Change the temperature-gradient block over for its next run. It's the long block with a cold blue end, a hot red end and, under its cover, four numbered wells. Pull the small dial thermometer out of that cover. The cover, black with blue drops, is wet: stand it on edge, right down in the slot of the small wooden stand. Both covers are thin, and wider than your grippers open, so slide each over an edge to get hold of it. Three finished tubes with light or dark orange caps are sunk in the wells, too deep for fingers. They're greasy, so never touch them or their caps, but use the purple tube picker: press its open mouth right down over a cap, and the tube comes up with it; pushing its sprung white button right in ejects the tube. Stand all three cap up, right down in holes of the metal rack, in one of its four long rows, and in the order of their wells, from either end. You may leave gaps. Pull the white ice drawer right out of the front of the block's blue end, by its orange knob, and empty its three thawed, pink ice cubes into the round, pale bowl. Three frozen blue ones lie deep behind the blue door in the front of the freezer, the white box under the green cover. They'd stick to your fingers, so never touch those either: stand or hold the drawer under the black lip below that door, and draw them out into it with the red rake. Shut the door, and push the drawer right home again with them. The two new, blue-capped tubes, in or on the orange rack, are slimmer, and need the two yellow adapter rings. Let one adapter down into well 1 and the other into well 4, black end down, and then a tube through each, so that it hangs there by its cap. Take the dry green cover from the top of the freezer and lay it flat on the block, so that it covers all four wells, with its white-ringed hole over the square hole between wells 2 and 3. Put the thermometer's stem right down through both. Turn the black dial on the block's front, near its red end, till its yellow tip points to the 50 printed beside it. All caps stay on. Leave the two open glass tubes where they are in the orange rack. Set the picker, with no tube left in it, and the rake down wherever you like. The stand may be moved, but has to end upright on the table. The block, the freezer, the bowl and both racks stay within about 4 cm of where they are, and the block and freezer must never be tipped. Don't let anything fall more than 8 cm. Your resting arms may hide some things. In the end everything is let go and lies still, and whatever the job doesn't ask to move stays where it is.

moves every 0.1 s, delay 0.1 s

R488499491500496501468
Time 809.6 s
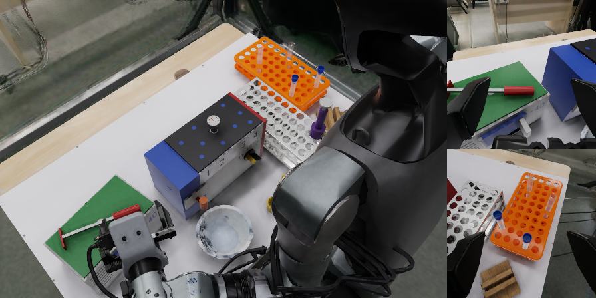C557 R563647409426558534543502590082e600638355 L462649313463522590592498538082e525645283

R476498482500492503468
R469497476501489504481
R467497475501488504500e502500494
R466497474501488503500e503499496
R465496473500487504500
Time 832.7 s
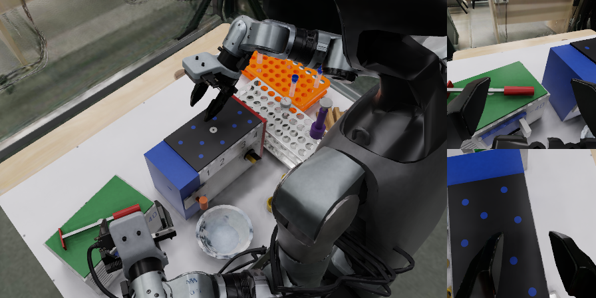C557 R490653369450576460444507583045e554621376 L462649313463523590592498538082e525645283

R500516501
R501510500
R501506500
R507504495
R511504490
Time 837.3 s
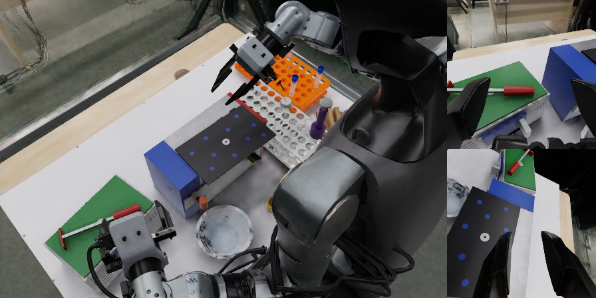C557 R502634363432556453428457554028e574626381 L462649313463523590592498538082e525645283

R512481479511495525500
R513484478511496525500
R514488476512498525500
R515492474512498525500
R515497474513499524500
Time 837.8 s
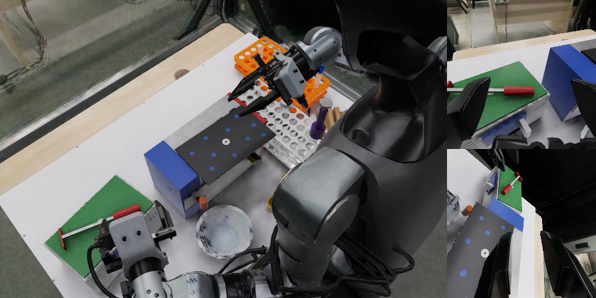C557 R509631353418537456445429544027e587632374 L462649313463523590592498538082e525645283

R515501474514500524500
R514507474515501523500
R513511475515502522500
R510519479516503520500e521504467
R507528483516505518500e515505467
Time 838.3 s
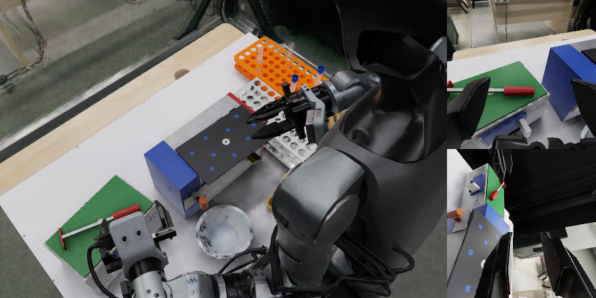C557 R515636344407516466474408530027e601634363 L462649313463523590592498538082e525645283

R502535489516506515500
R500538494515506512500
R499535497512505508500
R498531500508504505500
R497524502506504503500
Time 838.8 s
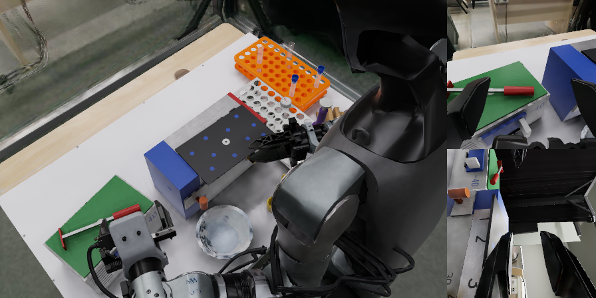C557 R515650343402503478495401510027e603637353 L462649313463523590592498538082e525645283

R497521503504503501500
R498516502503503501500
R498513501502502501500
R498511500
R498509499501501501500
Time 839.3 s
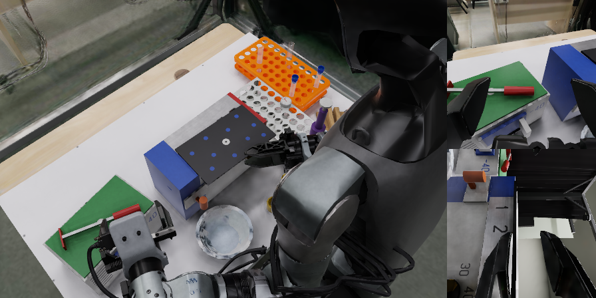C557 R513658345401502484498400502027e600638351 L462649313463523590592498538082e525645283

R499508499
R499507499501501501500
R499507499
R499505498500501501500
R500503497
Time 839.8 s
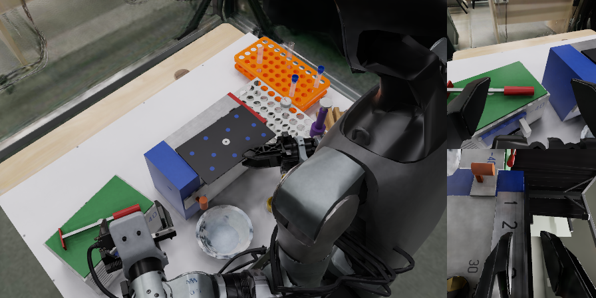C557 R513662347401502486499400499027e598639351 L462649313463523590592498538082e525645283

R500500496
R501500496
R501499495
R501499495
R501499495
R501499495
R501499496
R500499497
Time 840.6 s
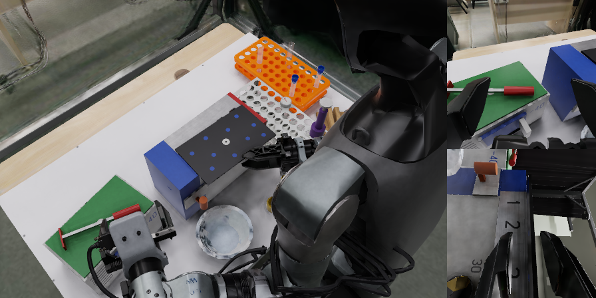C557 R513662346401502486499400499027e597640350 L462649313463523590592498538082e525645283

R500498498
R500499498
R500499498
R500499498
R500499498
R500499498
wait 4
R492499495500502500500
R486498491500504500500
R487500492501505499500
R490504495501504498500
R490504496501503499500
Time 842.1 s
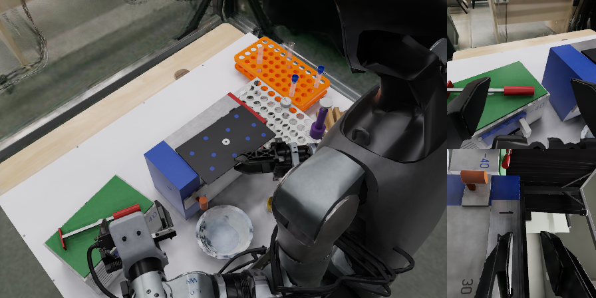C557 R508660343400499490501400501027e595641347 L462649313463523590592498538082e525645283

R491504496
R493503497
R493503497
R492503498
R491503498
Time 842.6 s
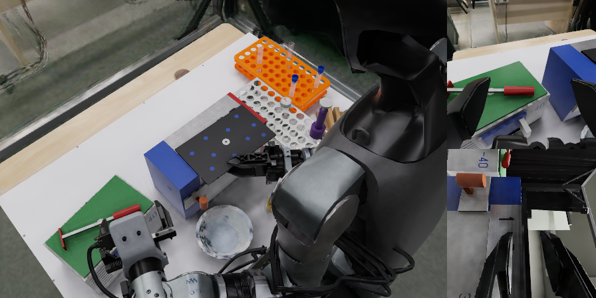C557 R505661342400499493501400501027e592642345 L462649313463523590592498538082e525645283

R492503499
R495503499e495501507
R498502499e498500506
R499502499
R500502500
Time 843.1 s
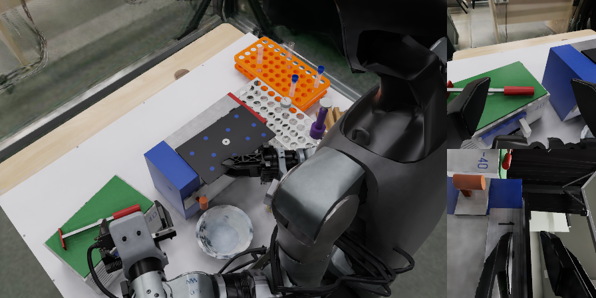C557 R503661341400500492501400499027e590642346 L462649313463523590592498538082e525645283

hold
hold
hold
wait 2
R500501500500500499474
R500501500500500499474
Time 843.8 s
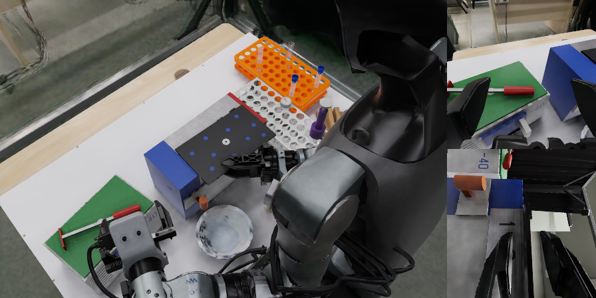C557 R503661341400500492500400500020e590642346 L462649313463523590592498538082e525645283

R499500500500500500488
hold
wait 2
R500486500
R501471500
R508457510494503503497
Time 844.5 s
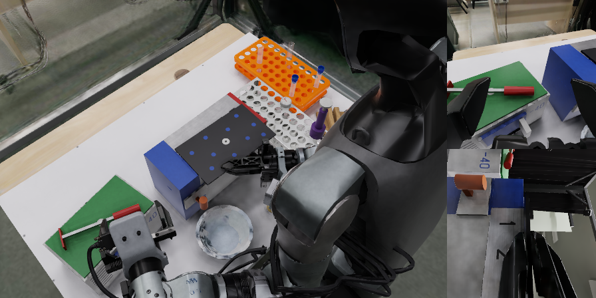C557 R503660342400502493498400500004e591642347 L462649313463523590592498538082e525645283

R514450519488506508497
R522453529483508509497
R525454536482510511497
R527457536481510511497
R529459537480511511497
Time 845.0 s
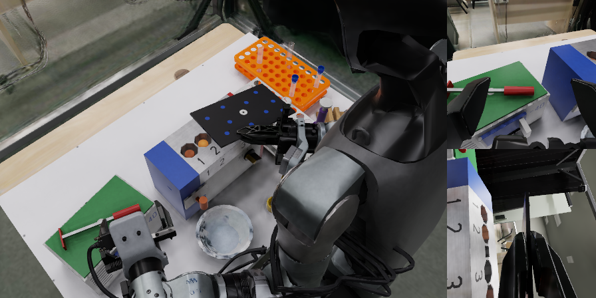C557 R511644351400494503506402520004e600639346 L462649313463523590592498538082e525645283

R529466535482511509497
R528471533483510508497
R522478526488508507497
R522480525488508506497
R525481527487510507497
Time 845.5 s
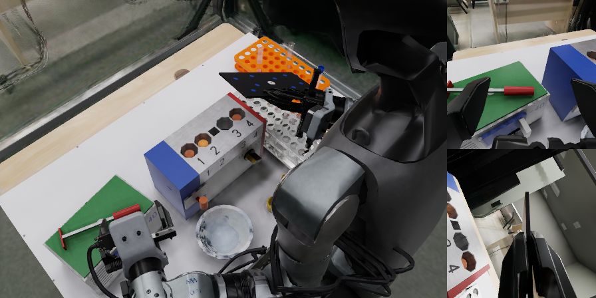C557 R521633363403489521519412543004e610633345 L462649313463523590592498538082e525645283

R523483524489509506497
R524485526489509506497
R527485528488510505497
R524487524489509505497
R524487524489510505497
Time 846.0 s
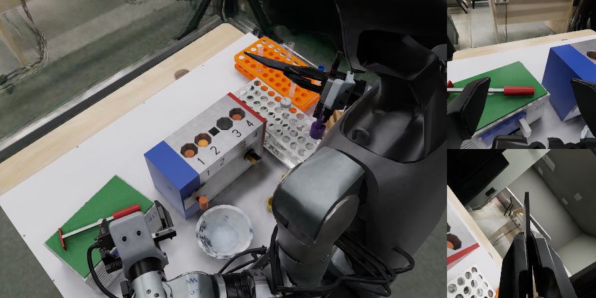C557 R531629374407490537531424557004e616627343 L462649313463523590592498538082e525645283

R527490527488511505497
R523491522491509504497
R524493523490510504497e505492488
R527494525489511504497e504492486
R523496521491509502497
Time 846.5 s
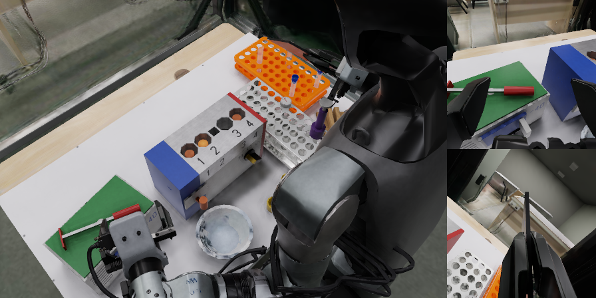C557 R541628383415495552543438565004e619623339 L462649313463523590592498538082e525645283

R524496521491509502497
R528499524488512502497
R523500519491510502497
R523500520491511502497
R527503523489512501497
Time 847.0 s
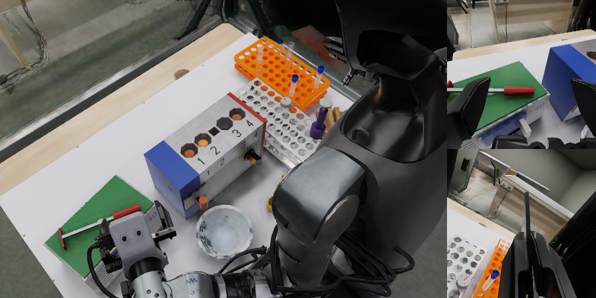C557 R550629392424503565555451568004e621620335 L462649313463523590592498538082e525645283

R533508527485516501497
R533509526485517501497
R531511524485518501497
R531513523486518500497
R528513520487518501497
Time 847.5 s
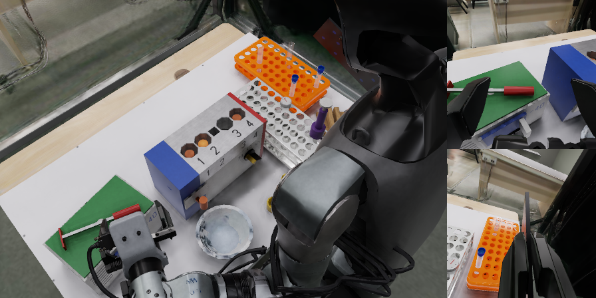C557 R561634402440519577571469563004e620620335 L462649313463523590592498538082e525645283

R527515518487519500497
R525516516487520500497
R523517514487520500497
R520518510487520500497e494510514
R517518507487520499497e492511515
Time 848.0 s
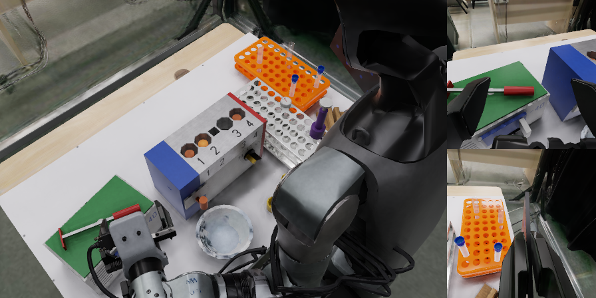C557 R569641408461537584587484547004e617625339 L462649313463523590592498538082e525645283

R513520502487520499497
R510521499488521499497
R505521493488522499497
R501519490489520499497
R501513492493514499497e483512504
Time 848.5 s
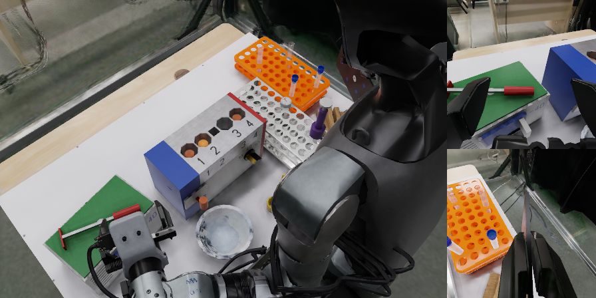C557 R569650408485553583598493521004e609634343 L462649313463523590592498538082e525645283

R501509493495510498497e490506502
R499505494497509498497
R497504494498508500497
R499504495498507499497
R500502497499506499497
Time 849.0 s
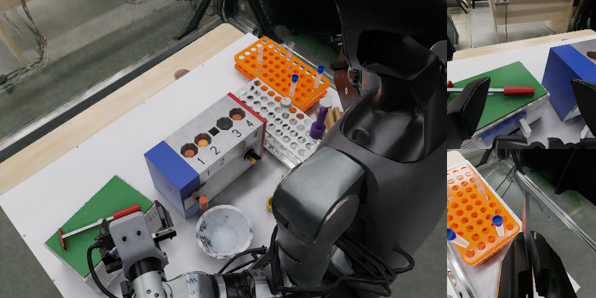C557 R567654404496560580600495508004e601638344 L462649313463523590592498538082e525645283

R500501498500506499497
R500502497499506499497
R500502498500506499497e496502501
R502500500500504499497e500500502
R503499501501503499497
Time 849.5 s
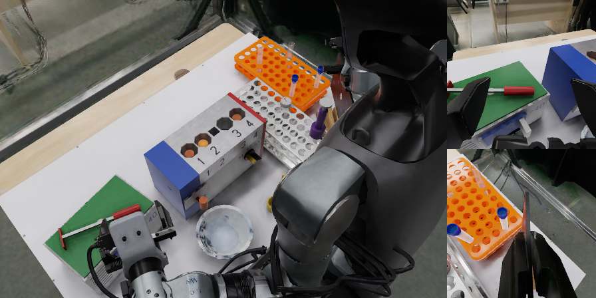C557 R564655402501563578600496502004e597640343 L462649313463523590592498538082e525645283

R504498502
R503498502
R504498503
R504498503
R504498502
R504498502
R504498503
R503498503
R504498502
R504497503
R503497503
R503497503
R504497503
R504498502
R504498502
R504498502
R504498502
R504498502
R504497503
R504497503
R504497503
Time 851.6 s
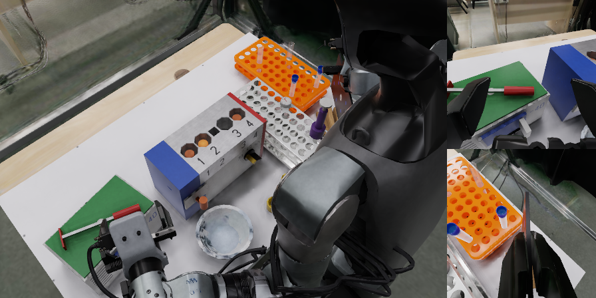C557 R564656402502563577600495501004e597640343 L462649313463523590592498538082e525645283

R504497503
R504497503
R504497503
R504497503
R504497503
R504498503
R502498502
R502498501
R502499501
R501499501
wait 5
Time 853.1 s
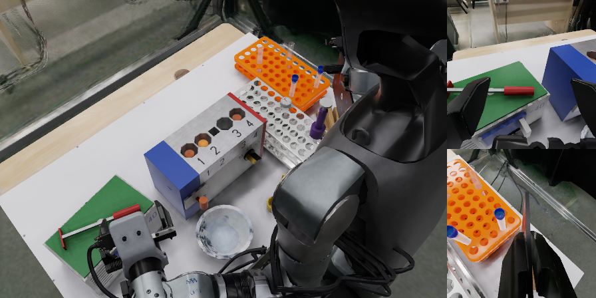C557 R565655402503563578600495500004e598640343 L462649313463523590592498538082e525645283

hold
hold
R502504498502499502497
R504508496504499504497
R503506497504499504497
R499505499504499504497
